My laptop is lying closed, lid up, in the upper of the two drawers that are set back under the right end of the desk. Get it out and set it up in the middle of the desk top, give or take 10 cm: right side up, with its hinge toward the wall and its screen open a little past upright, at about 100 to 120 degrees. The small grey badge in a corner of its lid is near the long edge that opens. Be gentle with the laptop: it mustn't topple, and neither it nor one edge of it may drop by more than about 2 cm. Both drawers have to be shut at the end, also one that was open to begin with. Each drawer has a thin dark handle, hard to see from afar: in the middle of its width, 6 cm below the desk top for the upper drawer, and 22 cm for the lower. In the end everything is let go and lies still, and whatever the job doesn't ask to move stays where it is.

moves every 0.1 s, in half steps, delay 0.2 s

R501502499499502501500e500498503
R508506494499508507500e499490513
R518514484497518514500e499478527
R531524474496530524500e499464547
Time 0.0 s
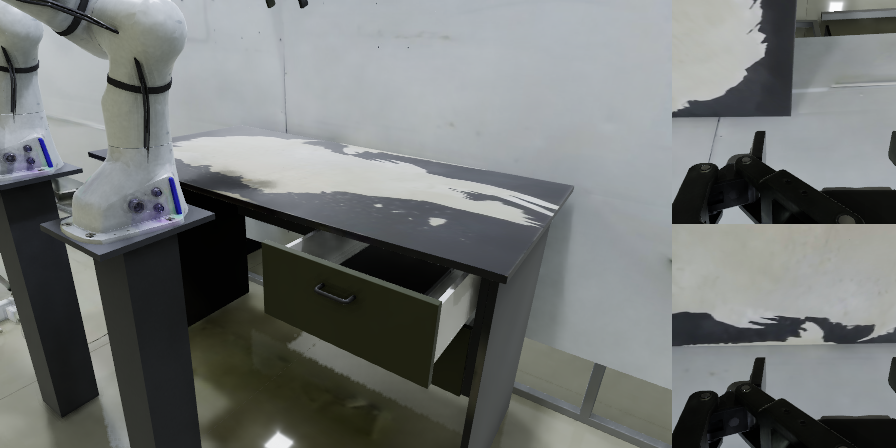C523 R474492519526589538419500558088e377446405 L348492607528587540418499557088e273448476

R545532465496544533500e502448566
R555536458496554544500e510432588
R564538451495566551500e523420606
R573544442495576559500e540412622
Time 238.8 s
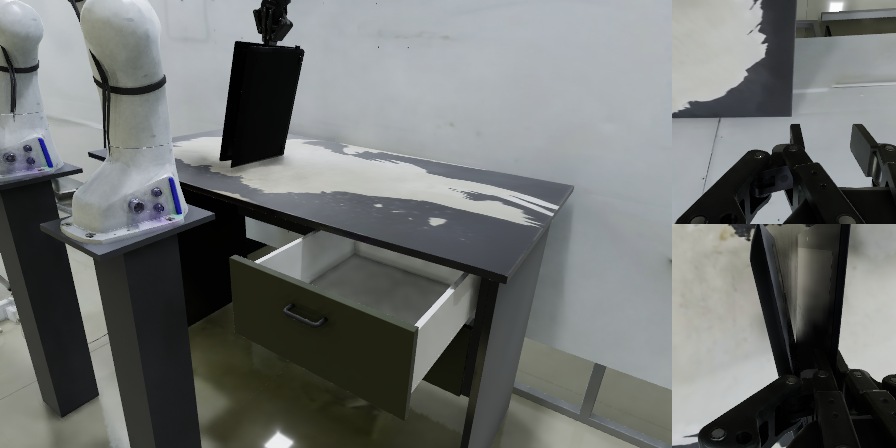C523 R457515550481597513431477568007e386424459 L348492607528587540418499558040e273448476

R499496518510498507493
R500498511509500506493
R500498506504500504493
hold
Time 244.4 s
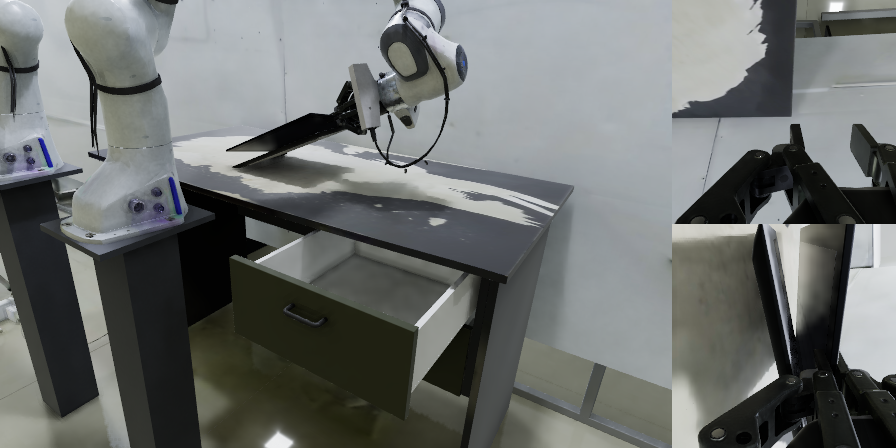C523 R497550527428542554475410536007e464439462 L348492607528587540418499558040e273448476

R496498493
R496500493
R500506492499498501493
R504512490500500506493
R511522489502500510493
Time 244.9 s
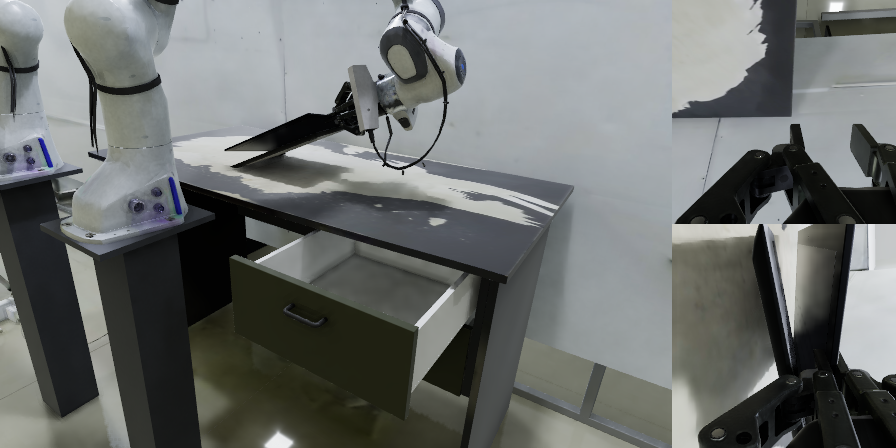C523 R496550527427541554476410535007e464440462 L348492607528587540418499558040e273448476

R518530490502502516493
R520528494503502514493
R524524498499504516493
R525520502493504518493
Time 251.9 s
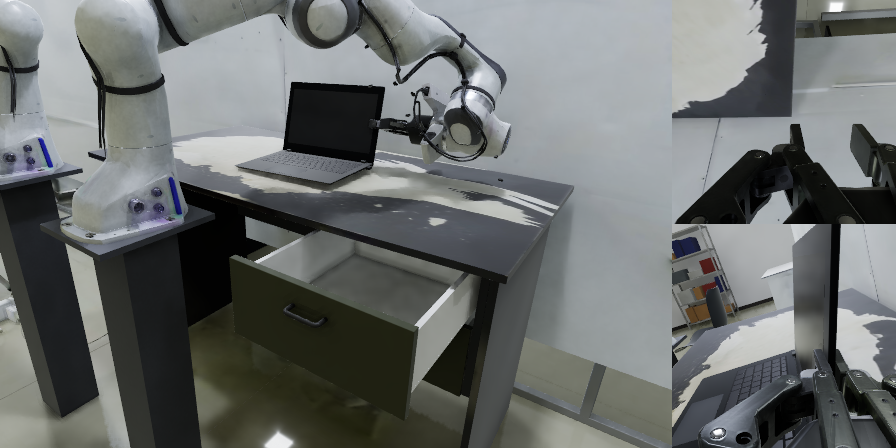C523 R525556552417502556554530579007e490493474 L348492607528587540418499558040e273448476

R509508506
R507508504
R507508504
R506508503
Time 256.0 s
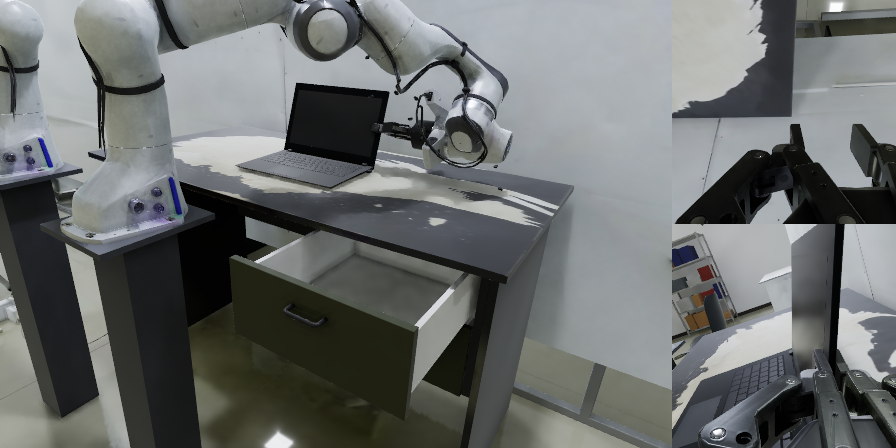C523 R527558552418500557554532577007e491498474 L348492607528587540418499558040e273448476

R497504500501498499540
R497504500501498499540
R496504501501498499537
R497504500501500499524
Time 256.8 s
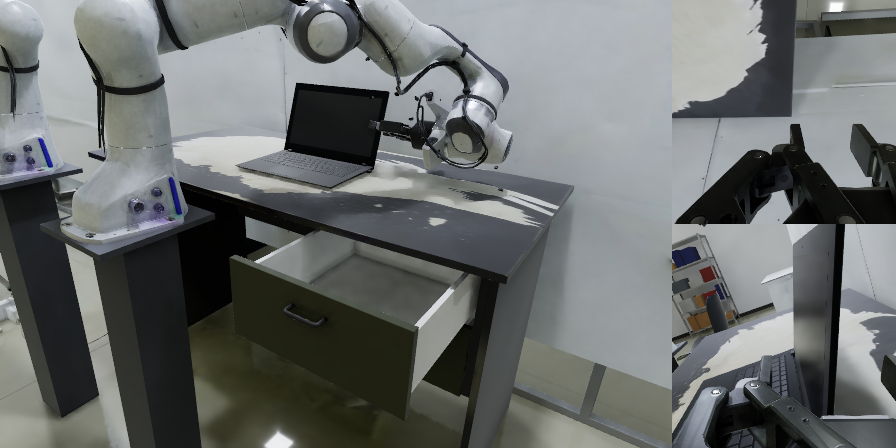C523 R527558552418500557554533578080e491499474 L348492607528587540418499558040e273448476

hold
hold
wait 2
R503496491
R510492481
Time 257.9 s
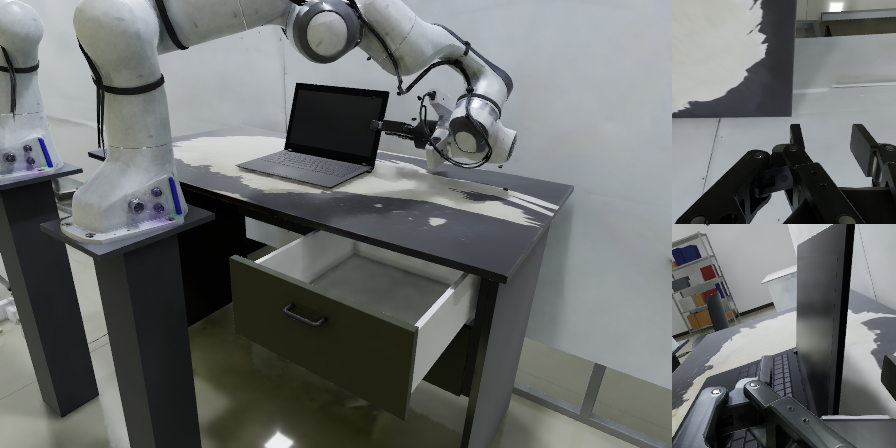C523 R529557548418500557554531578080e491498472 L348492607528587540418499558040e273448476

R512450419497504480500
R500446417495504479500
R495448419495506479500
R490454415494508475500
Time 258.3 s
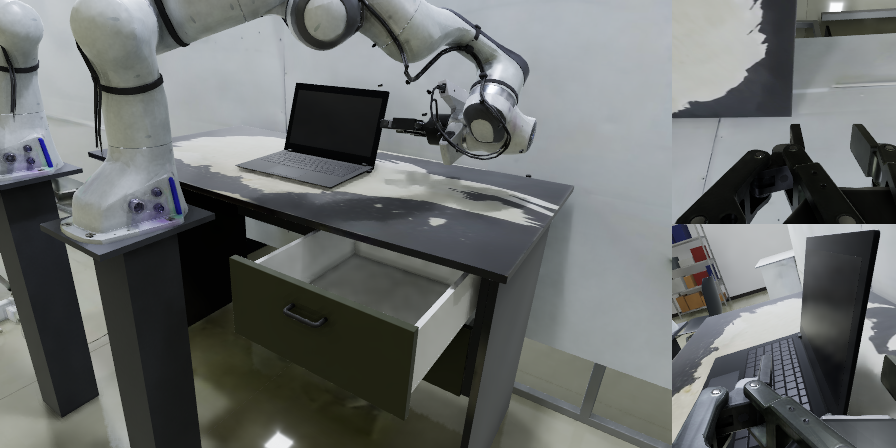C523 R534554536419508558558526577080e491492467 L348492607528587540418499558040e273448476

R486462411494512472500
R482468413495512470500
R475474408494512466500
R470480407494514463500
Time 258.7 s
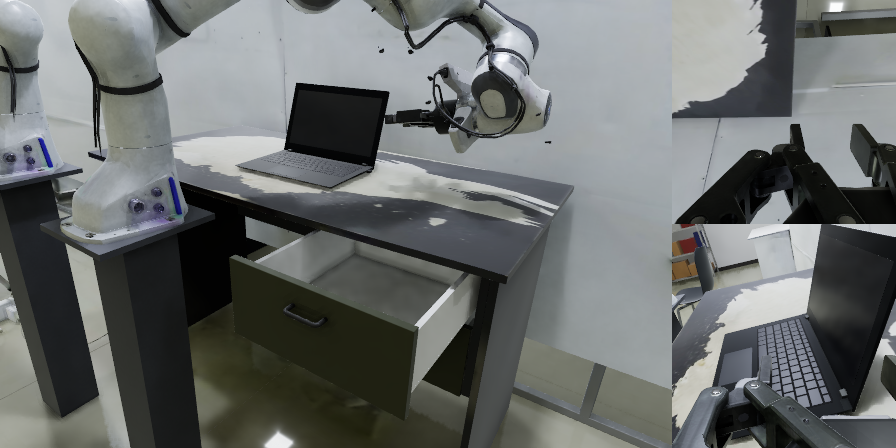C523 R535549524422520559562519576080e489478464 L348492607528587540418499558040e273448476

R468484421495512468500
R464486420497514466500
R461488417497514463500
R462492427495512468500
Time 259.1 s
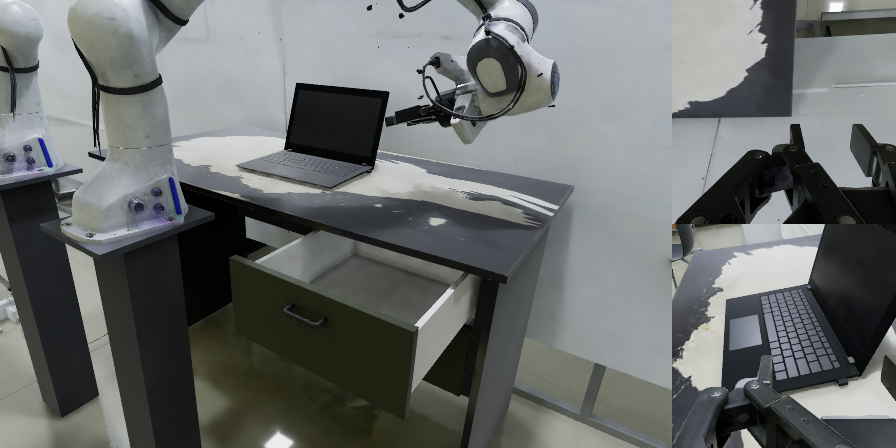C523 R534547509430537561568508573080e482461460 L348492607528587540418499558040e273448476

R461488423495514465500
R461488417495514462500
R462490427497512466500
R459488421497514466500
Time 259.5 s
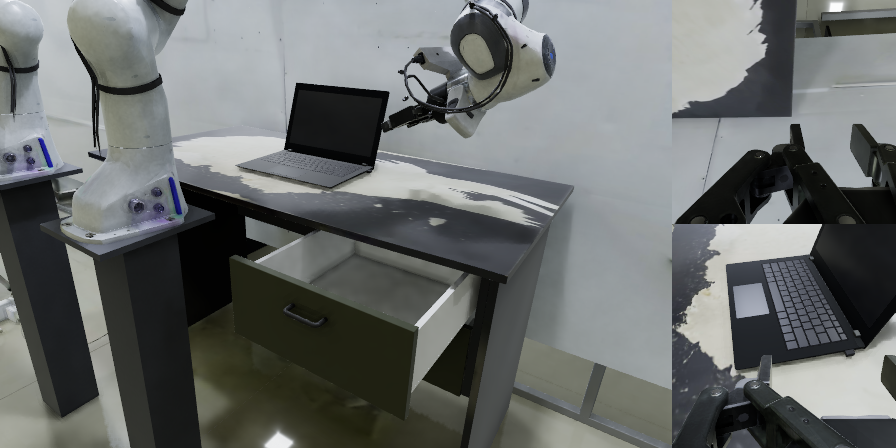C523 R532548499439548563571498571080e475451458 L348492607528587540418499558040e273448476

R459490419497514463500
R462492427497512466500
R458492423497512463500
R454492419495514462500
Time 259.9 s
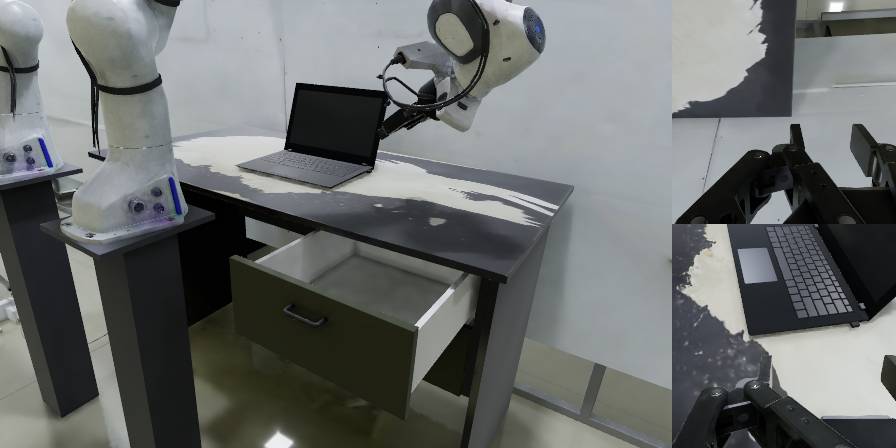C523 R530549487451559564572486568080e466441456 L348492607528587540418499558040e273448476

R455494426497512466500
R451494421497514466500
R449494420497514463500
R451496424495512465500
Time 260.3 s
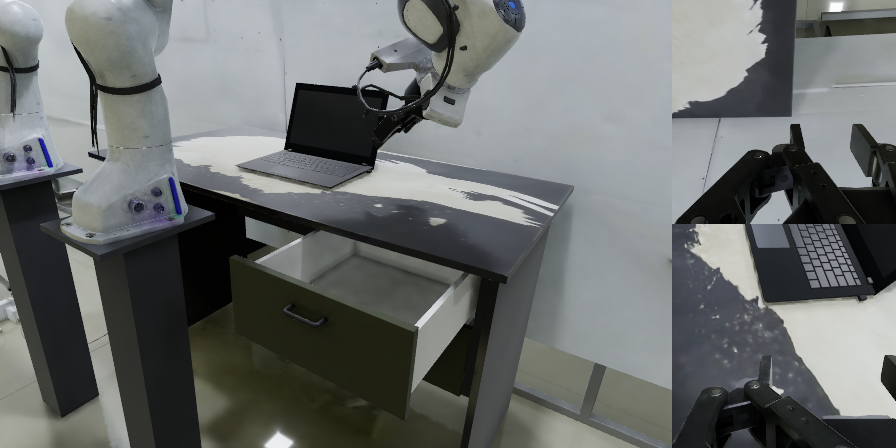C523 R527550474467568565571472565080e455433452 L348492607528587540418499558040e273448476

R447496423497512463500
R444498423497514463500
R444498426498514465500
R441500426499514463500
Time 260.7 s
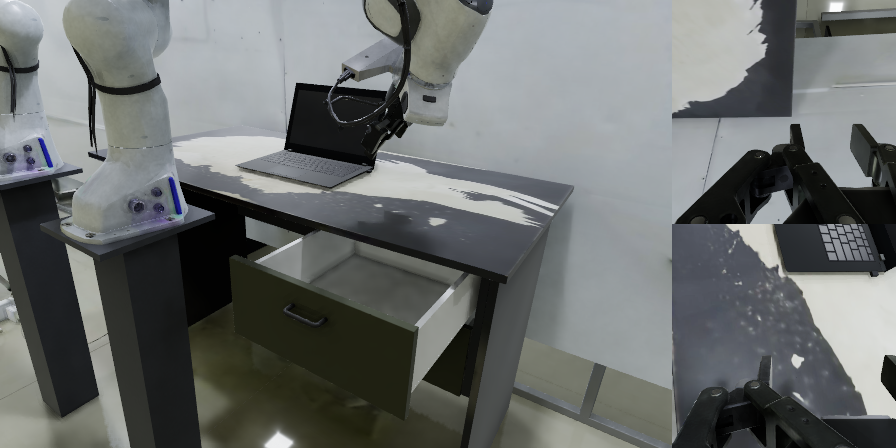C523 R523552463480574564567463564080e447428450 L348492607528587540418499558040e273448476

R442500427499516463500
R444502429501516462500
R444500431502518460500
R445502433504518462500
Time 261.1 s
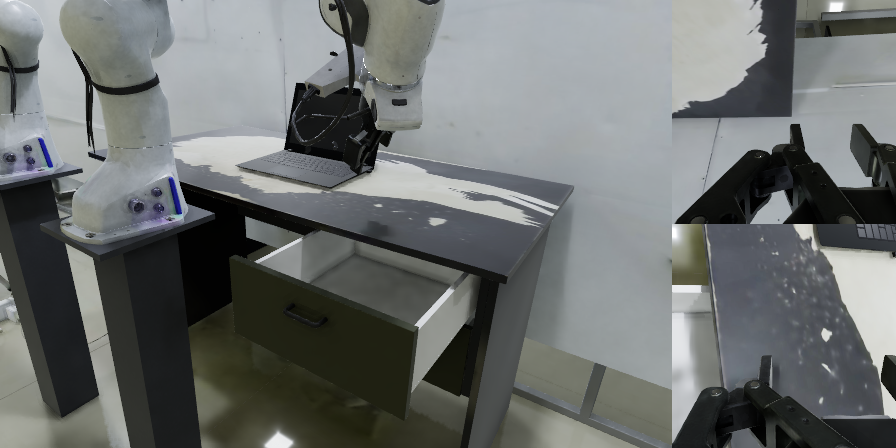C523 R516555449494578562561454565080e438425447 L348492607528587540418499558040e273448476

R447502434504518462500
R461496457504518470500
R464498457504518470500
R464500454504516467500
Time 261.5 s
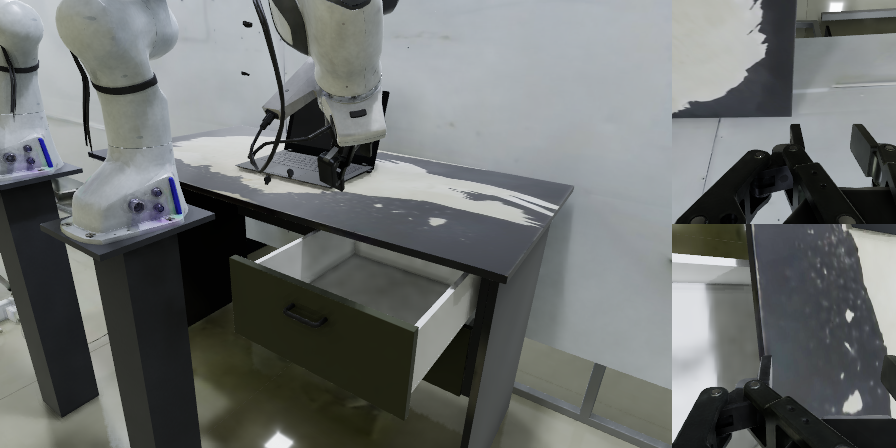C523 R508558436509578561554445563080e431423444 L348492607528587540418499558040e273448476

R458506443504516465500
R464502454505516472500
R461508451507518473500
R463512450508516474500
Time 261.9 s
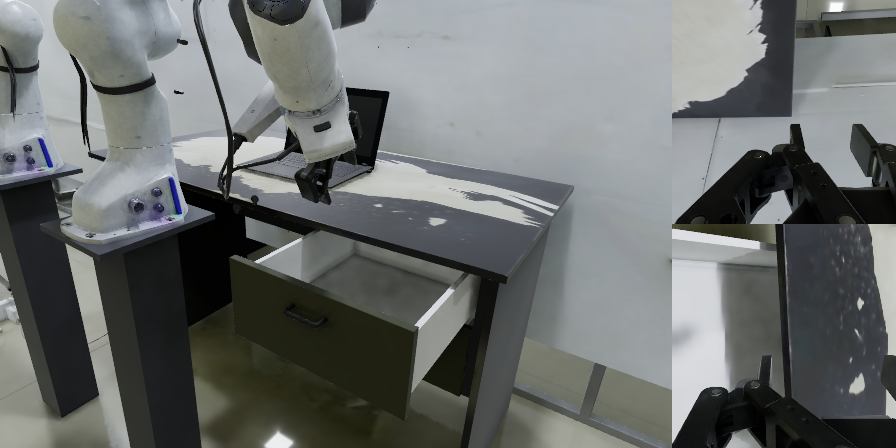C523 R502560428521576561547437562080e428423442 L348492607528587540418499558040e273448476

R460520444511516472500
R467520454510514479500
R464530451512514481500
R465536447514512483500
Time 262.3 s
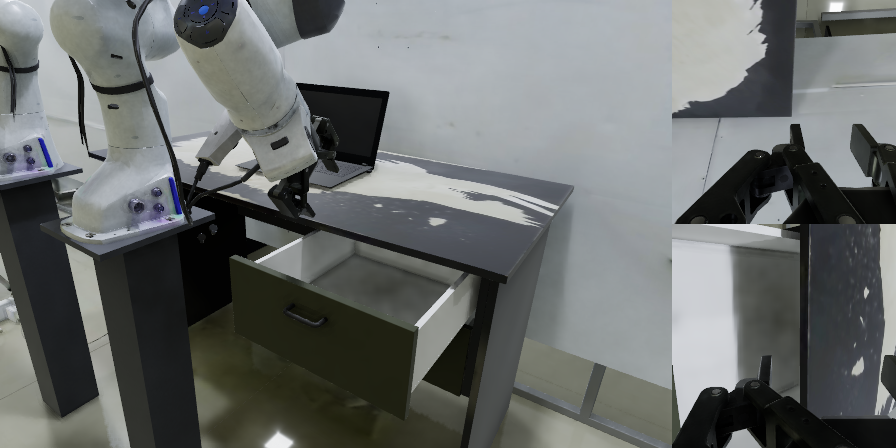C523 R496562419532572562541431559080e428423439 L348492607528587540418499558040e273448476

R464540437515512481500
R475536442513512484500
R474542438514512486500
R474546438515510487500e570556420
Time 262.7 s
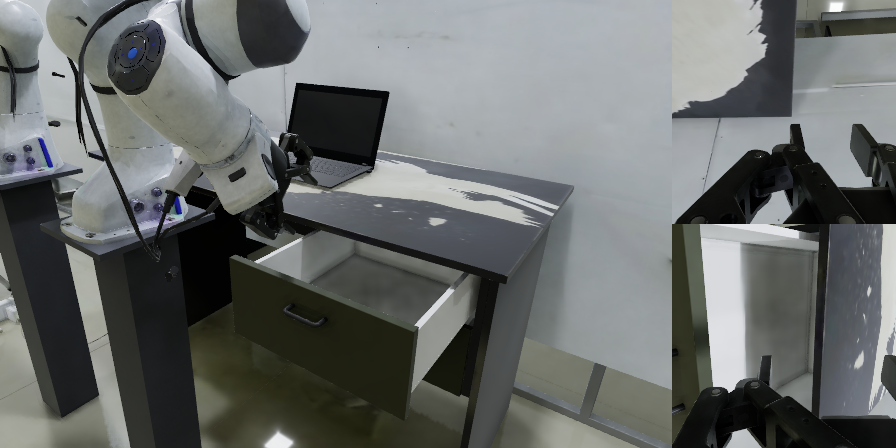C523 R489566412539566565536425555080e434426434 L348492607528587540418499558040e273448476

R468550433520510486500e568570407
R478542442517510488500
R477548441517510488500
R477552441517508488500
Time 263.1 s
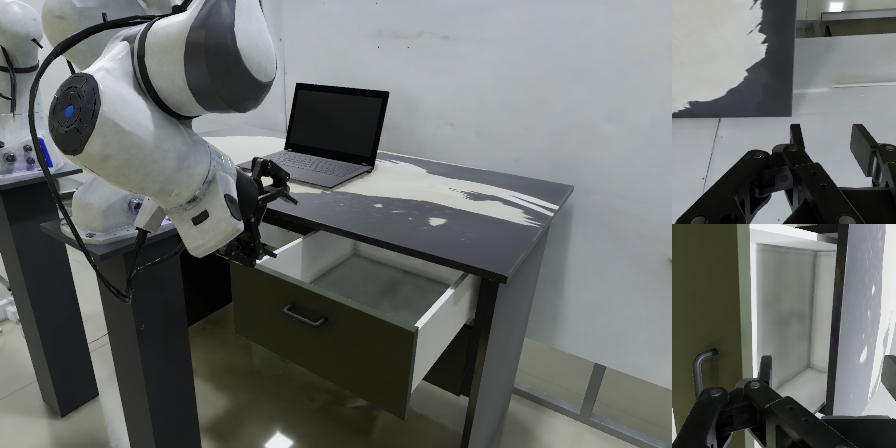C523 R482572404543559568532419550080e442433424 L348492607528587540418499558040e273448476

R474556435518508487500
R481546445515508487500
R481560454515510487483
R484572462514508488483
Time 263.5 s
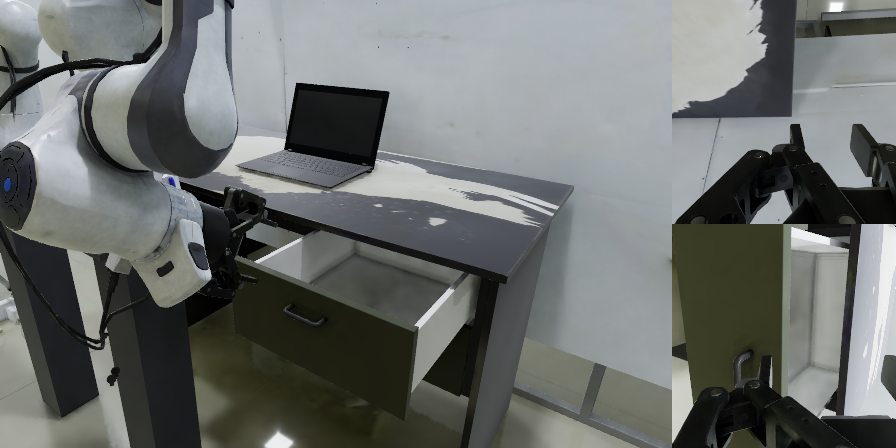C523 R476578397546551573528414543080e448443413 L348492607528587540418499558040e273448476

R487584465517510488483
R494594477514510488477
R501600490513510490479
R506584497510510493479
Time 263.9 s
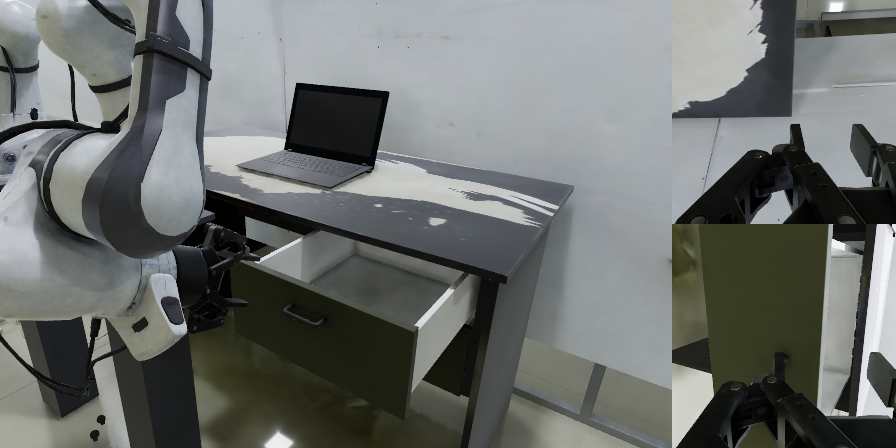C523 R471588393548544576524410537063e452455402 L348492607528587540418499558040e273448476

R513580504507508493473
R516572504506510494479
R516564501504510493479
R513544496503510494495
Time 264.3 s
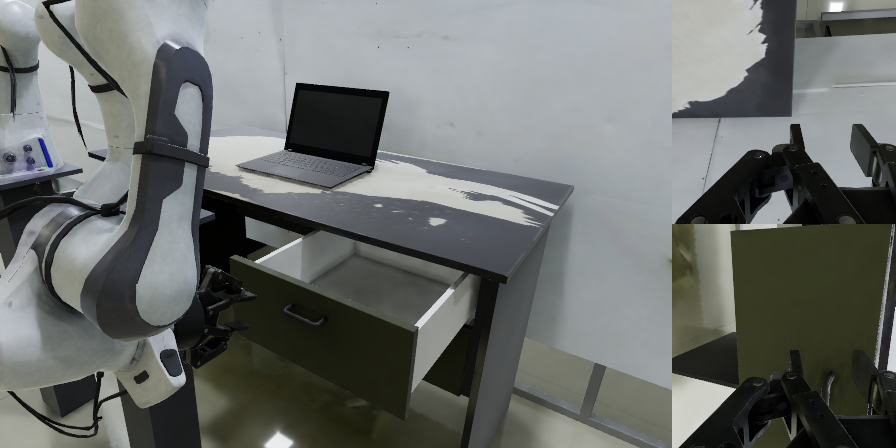C523 R470602395548539578522408533034e454468394 L348492607528587540418499558040e273448476

R511540491501512496479
R513534490501512496479
R513532490501512496479
R511530491500512497495
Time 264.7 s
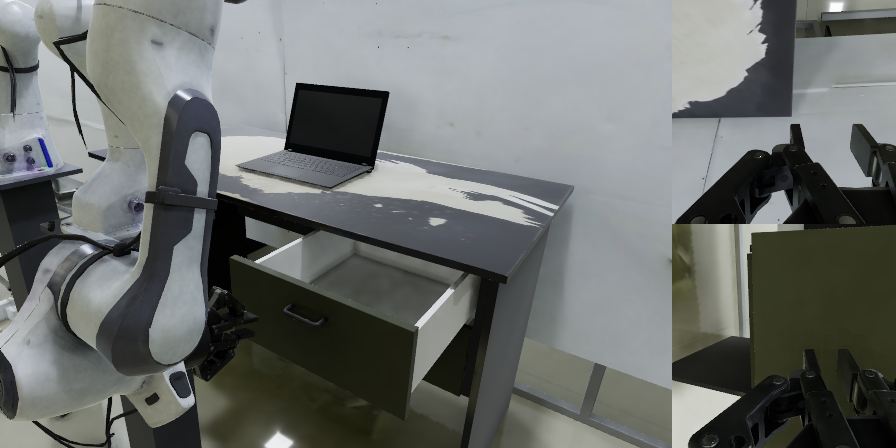C523 R470609397548537579520407531013e456476391 L348492607528587540418499558040e273448476

R511528491500512497500
R511526491500512497500
R511524491500512497500
R510524490500512497500
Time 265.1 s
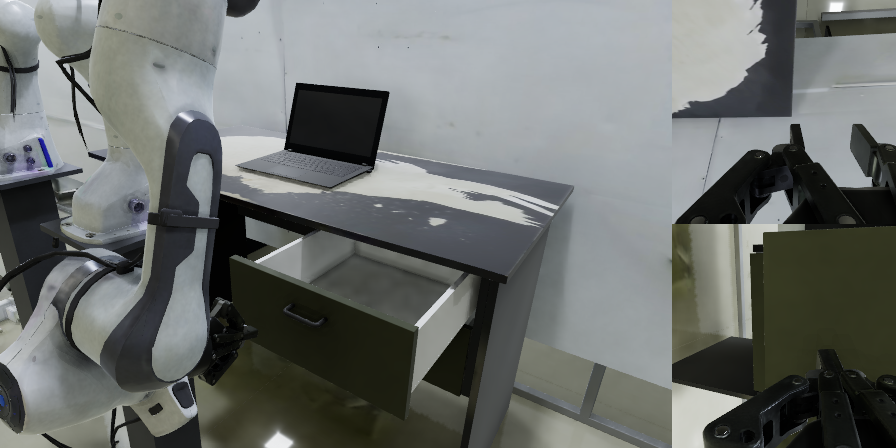C523 R471613398549536580519407530000e456480390 L348492607528587540418499558040e273448476

R510524490499512499500
R508518489499512499500
R510514487499512499500
R511510486499512499500
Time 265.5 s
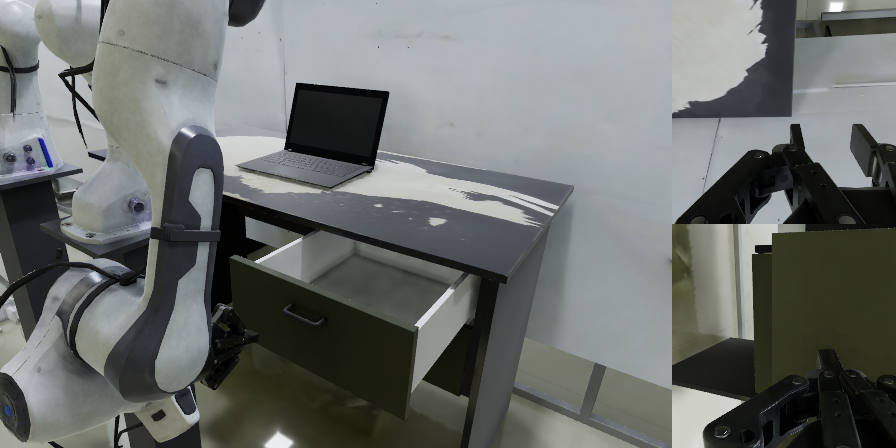C523 R471615399549535580519406530000e456482389 L348492607528587540418499558040e273448476

R510506484499514499500
R510506484499514499500
R508506486499514499500
R506504489500510500500
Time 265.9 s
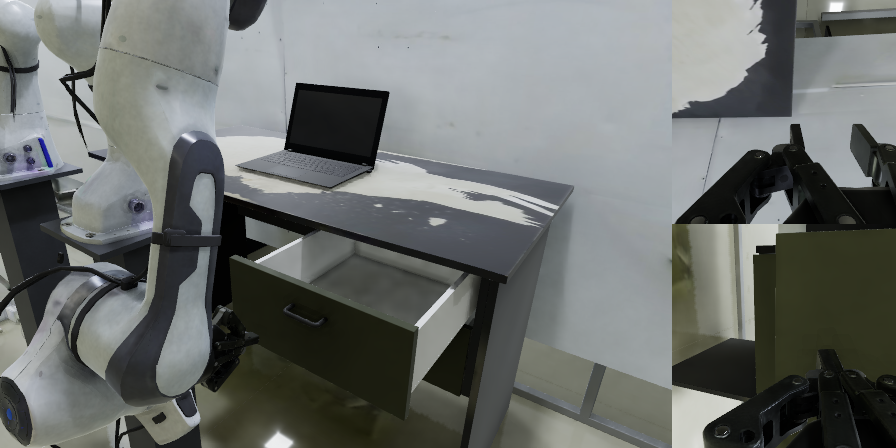C523 R471616399549535580519406530000e456483389 L348492607528587540418499558040e273448476

R503502494500506500500
hold
hold
hold
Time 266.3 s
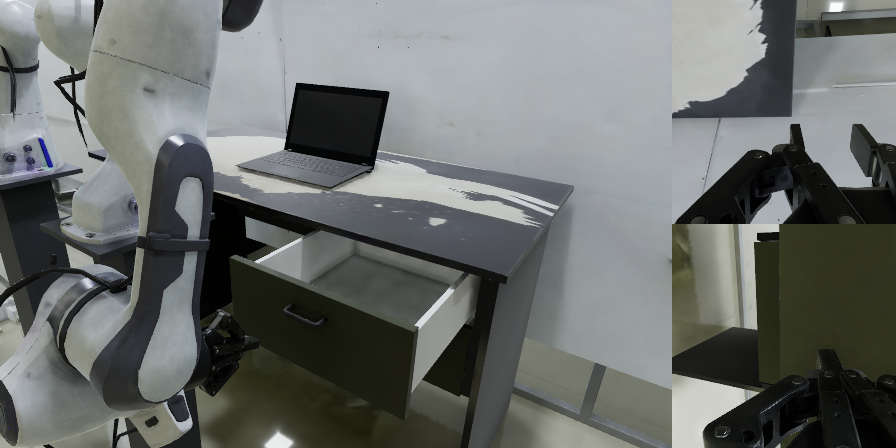C523 R472617397553535577520406529000e455483388 L348492607528587540418499558040e273448476

hold
hold
hold
hold
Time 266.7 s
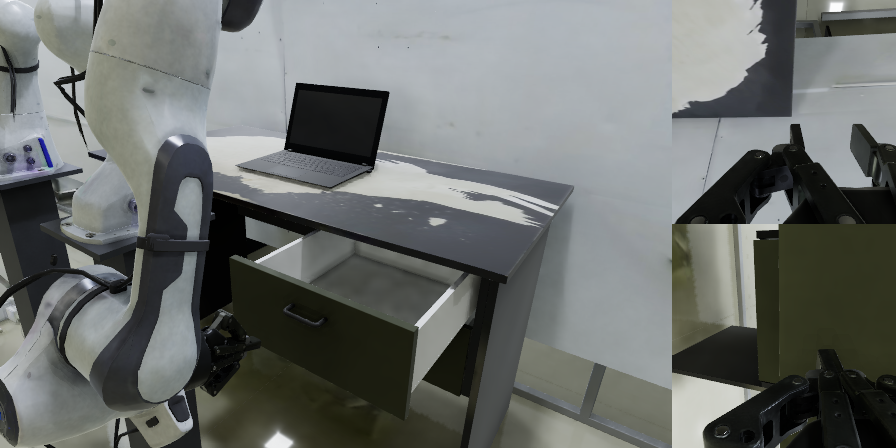C523 R472617397554535577519406529000e455484388 L348492607528587540418499558040e273448476

R509500514
R517500528
R530500546
R536500563
R535496565
R531492560
R526488553
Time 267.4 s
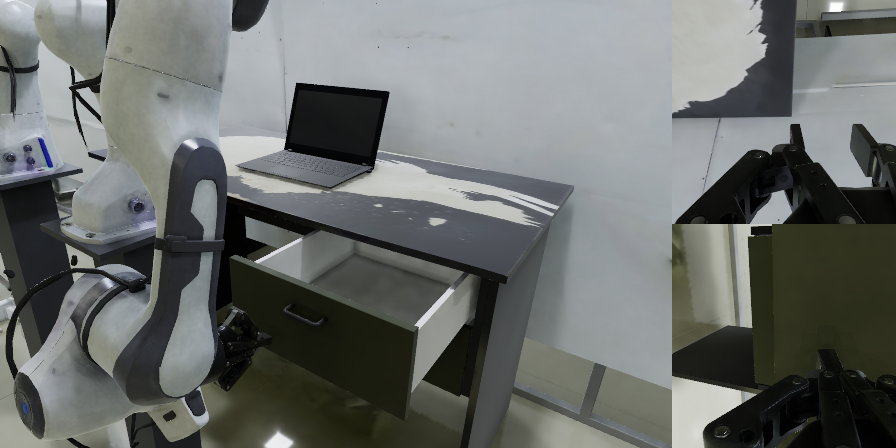C523 R477618402554534577519406528000e457484389 L348492607528587540418499558040e273448476

R526484548
R536480563
R546480579
R555480593
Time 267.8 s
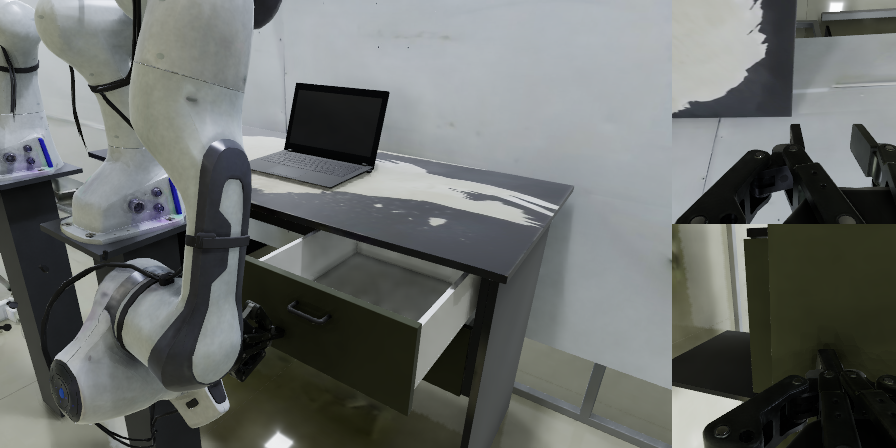C523 R481619408553534577520406528000e460483392 L348492607528587540418499558040e273448476

R561478601
R561478601
R559478600
R558478598
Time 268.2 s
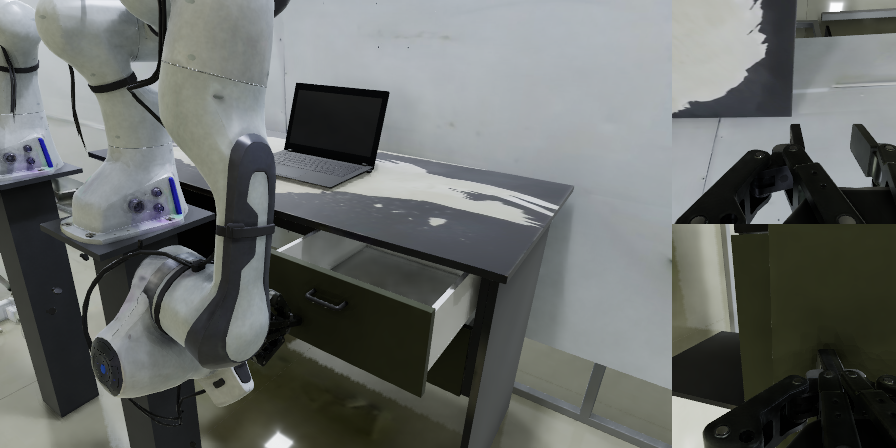C523 R488619419554534577520406528000e464481396 L348492607528587540418499558040e273448476

R556478597
R541478576
R539478574
R542478577
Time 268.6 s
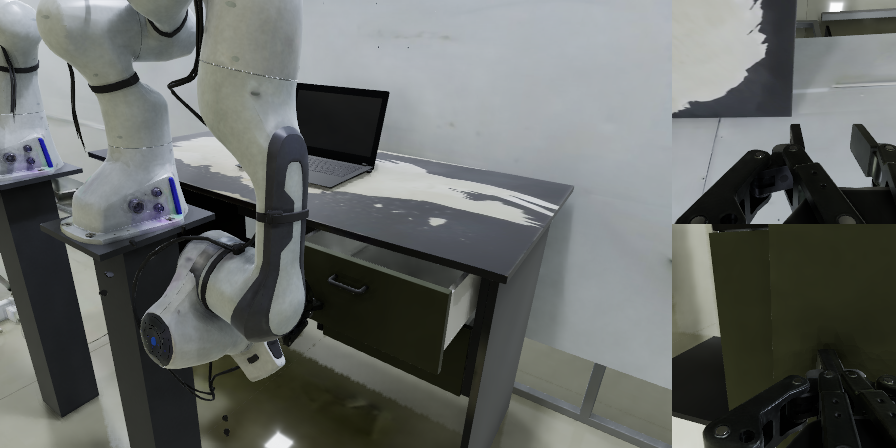C523 R497619431554534577520406528000e468479401 L348492607528587540418499558040e273448476

R548478586
R539478572
R542478577
R545478580
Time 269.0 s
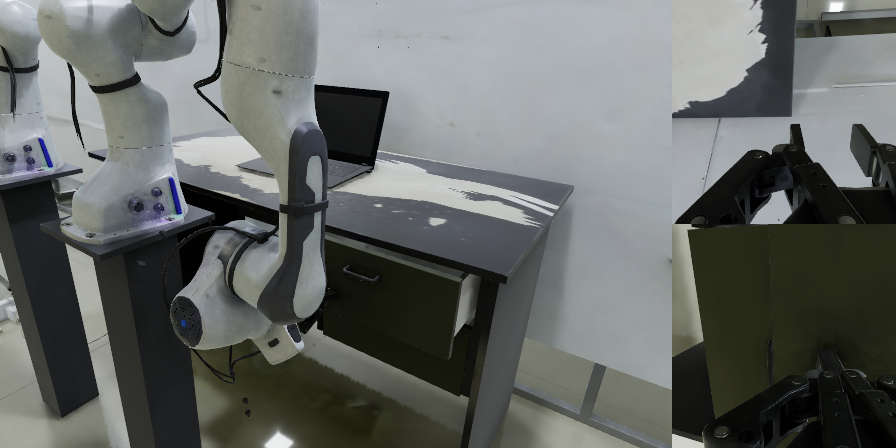C523 R503619440554534577521406527000e471478405 L348492607528587540418499558040e273448476

R541478573
R539478574
R538478570
R529478559
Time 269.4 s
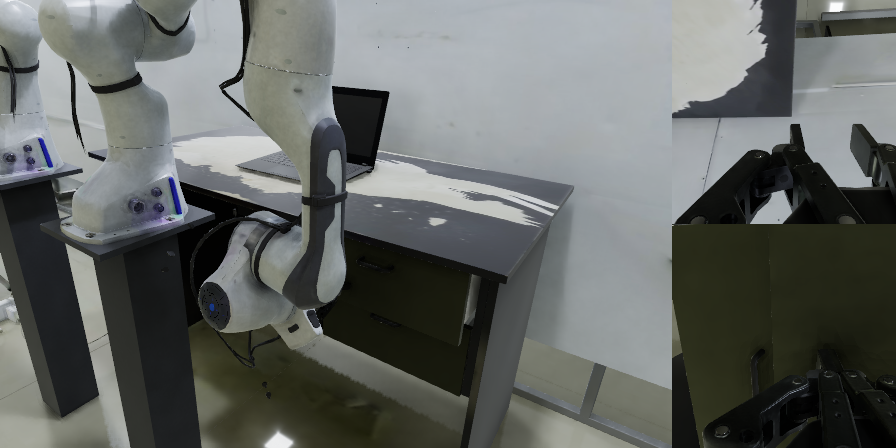C523 R510619451554534577521406527000e475478409 L348492607528587540418499558040e273448476

R525478552
R522478546
R515478537
R512478534
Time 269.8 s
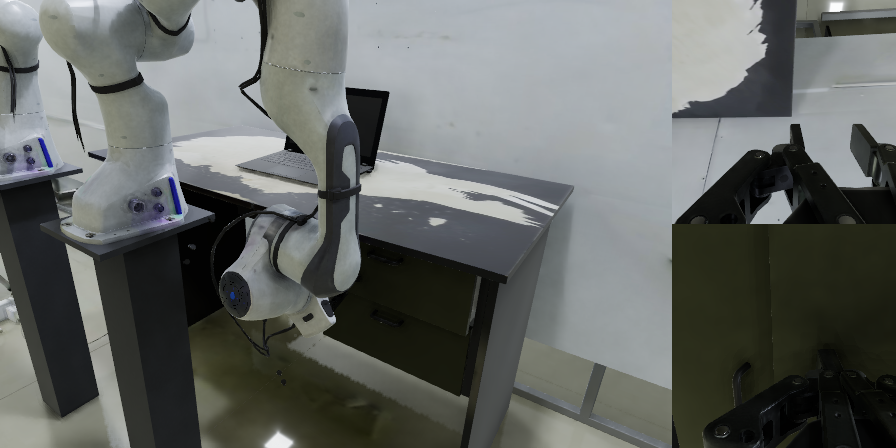C523 R515619457554534577521406528000e477477412 L348492607528587540418499558040e273448476

R510478532
R509478528
R509478528
R509478528
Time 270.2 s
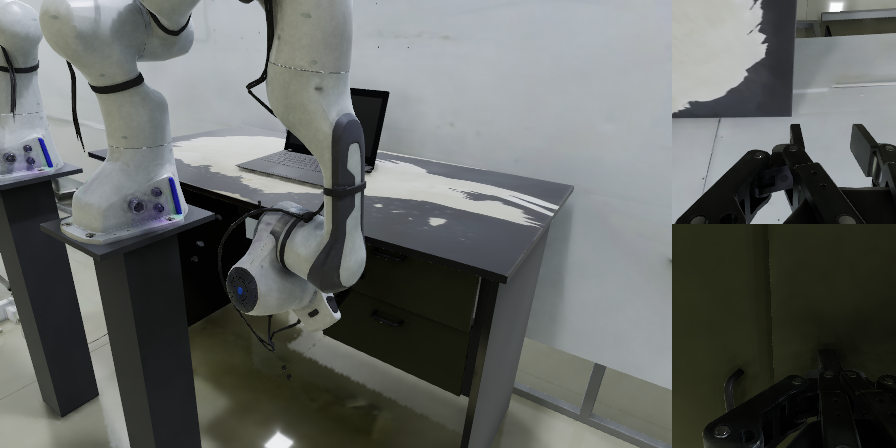C523 R517619460554535577521406528000e478477413 L348492607528587540418499558040e273448476

R509478528
R509478531
R509478531
R509478531
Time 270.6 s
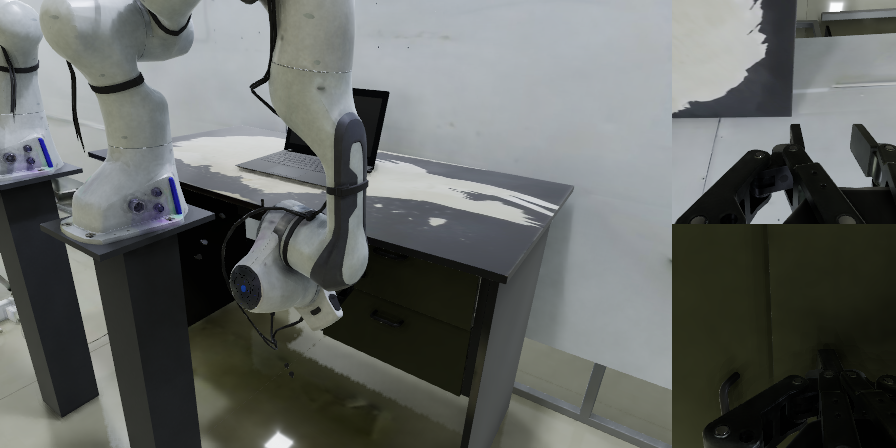C523 R518619461554535577521406527000e478477414 L348492607528587540418499558040e273448476

R507478527
R505478524
R503478520
R503478520
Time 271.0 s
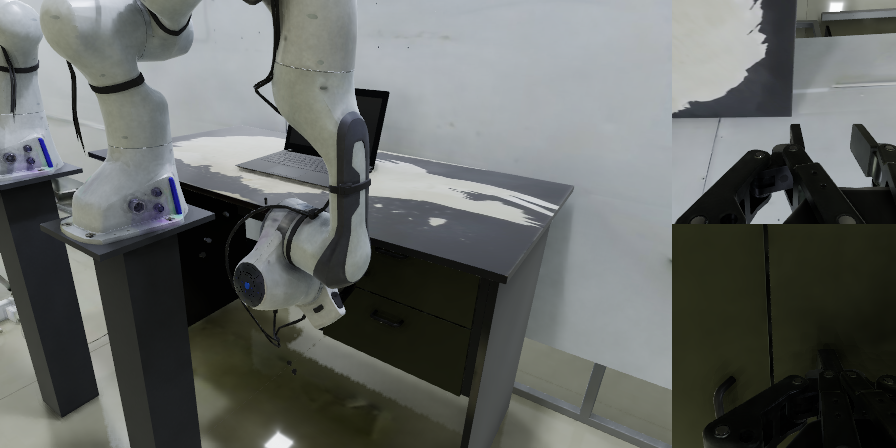C523 R519619463554535576521406528000e478477415 L348492607528587540418499558040e273448476

R503478520
R503478520
R503478520
R503478520
R503480520
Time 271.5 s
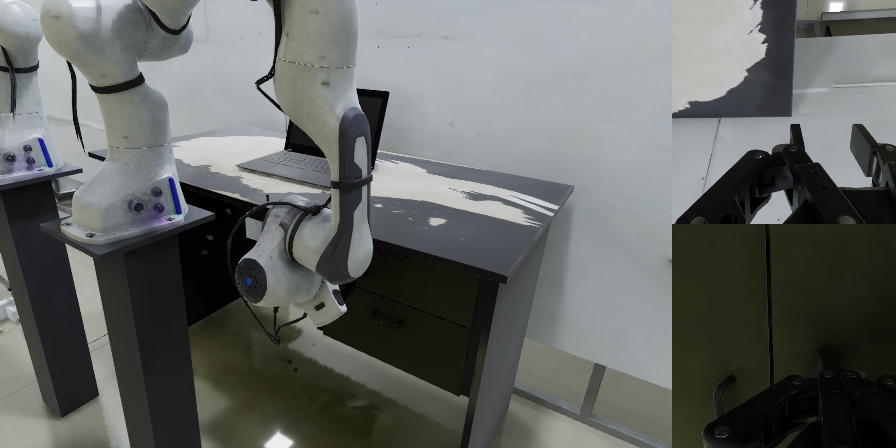C523 R519619463553537576521407530000e479476416 L348492607528587540418499558040e273448476

R503480520
R503480520
R494478506503498497514
R484476493503498497510
R470472471503498497526
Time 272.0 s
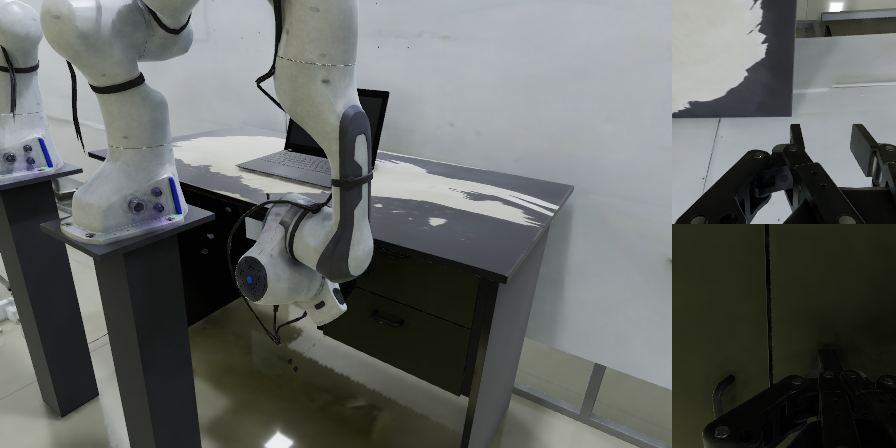C523 R519619463553537576521407530000e478475416 L348492607528587540418499558040e273448476

R458468454503498497514
R450470437503498497532
R445472433503498497521
R450474437504498499517
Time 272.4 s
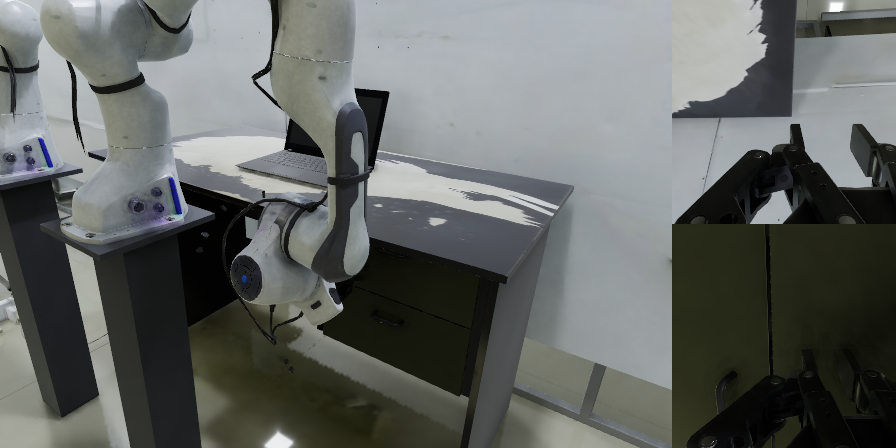C523 R516618460553537576521407531025e478474416 L348492607528587540418499558040e273448476

R460476455
R464478465504498499517
R467480474504496499517
R467480474504496499516
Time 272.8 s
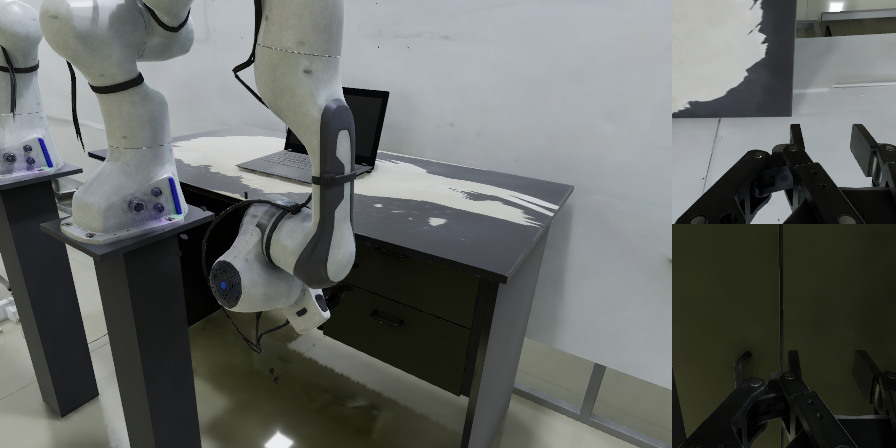C523 R512617452554538575521407531044e475473413 L348492607528587540418499558040e273448476

R469480472504496499500
R469480472504496499500
R469480472504496499500
R469480472504496499500
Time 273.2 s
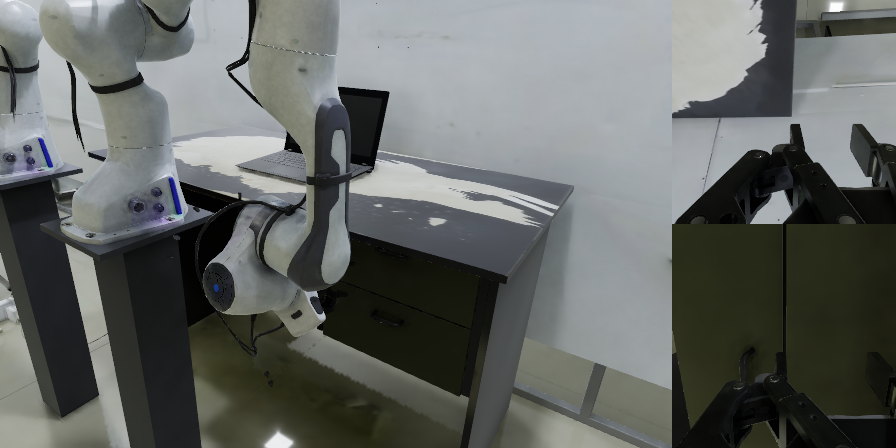C523 R510616450554538575521407531060e474472412 L348492607528587540418499558040e273448476

R471480475504498499500
R474480481504498499500
R476482485504496499500
R477482489504496499500
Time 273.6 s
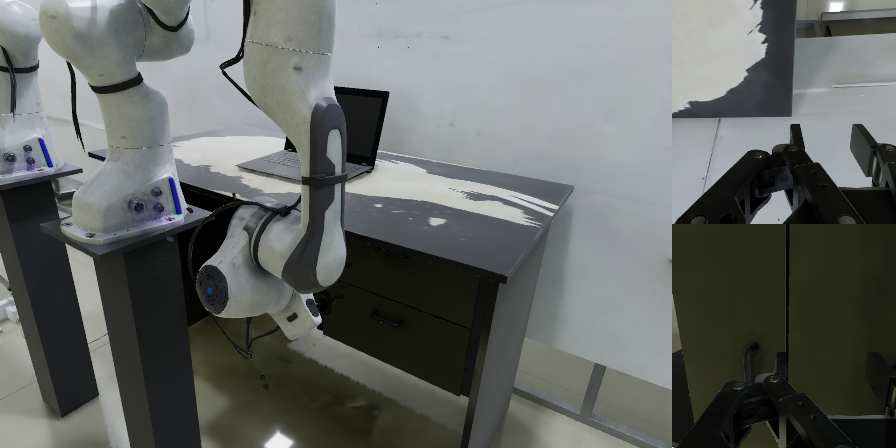C523 R508616448554538575521407531060e474472411 L348492607528587540418499558040e273448476

R477482489504496499500
R479482488504496499500
R479482488504496499500
R483484489
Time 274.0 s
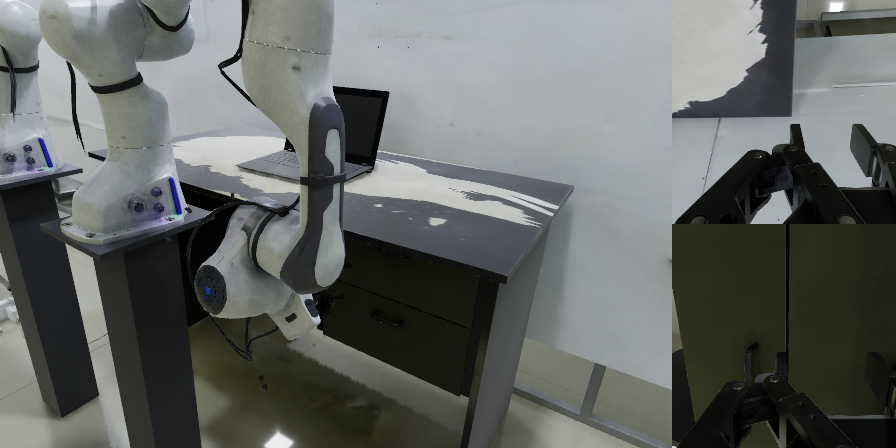C523 R508616447554537575521407531060e473472410 L348492607528587540418499558040e273448476

R489490492
R494494497
hold
R501502504
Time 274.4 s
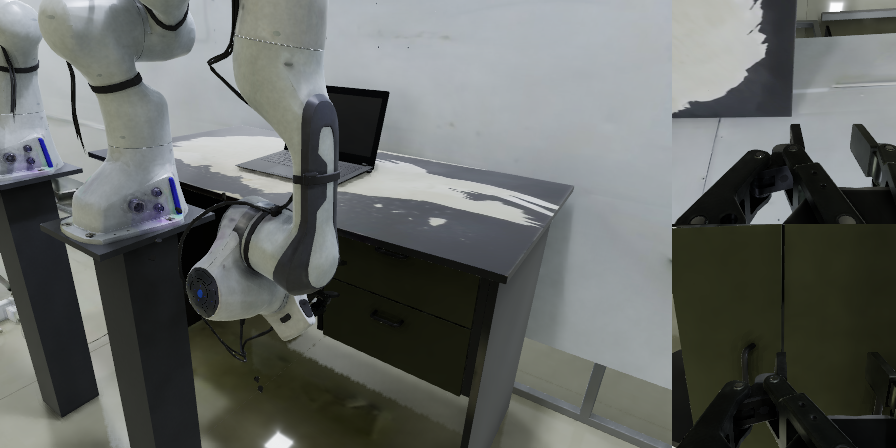C523 R505613445554536576520407530060e472471409 L348492607528587540418499558040e273448476

R501502504
R501502504
R501502504
R501502504
R501502504
R501502504
R503502503
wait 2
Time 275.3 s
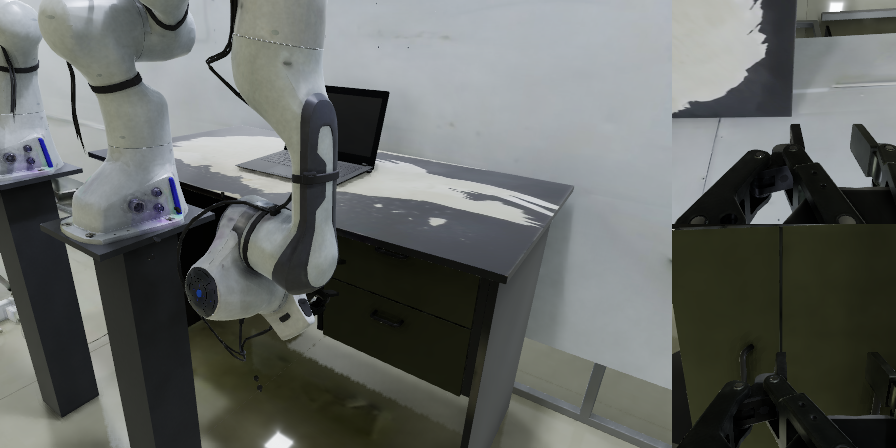C523 R505613446553536577520407530060e472471409 L348492607528587540418499558040e273448476

R503502497
R501502496
R501502496
R501502496
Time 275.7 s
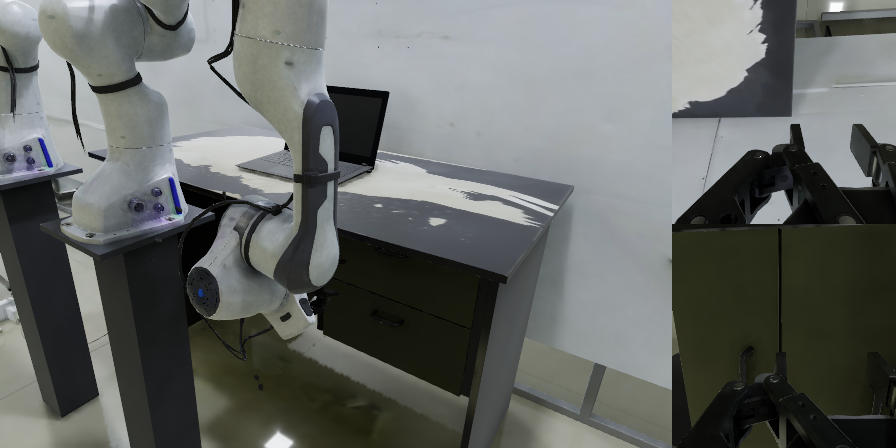C523 R505613446553536577520407529060e472471409 L348492607528587540418499558040e273448476

R501502496
R501502496
R501502496
R501502496
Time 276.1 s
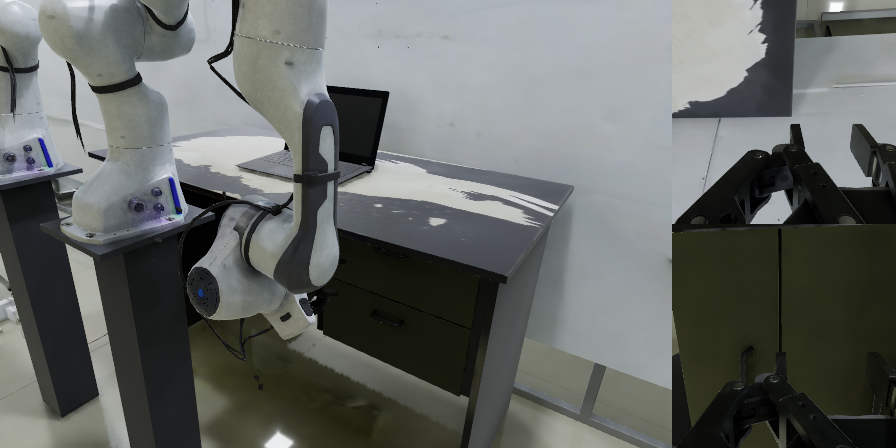C523 R505613446553536577520407529060e472471409 L348492607528587540418499558040e273448476

R501502496
R501504496
R501504496
R500504497
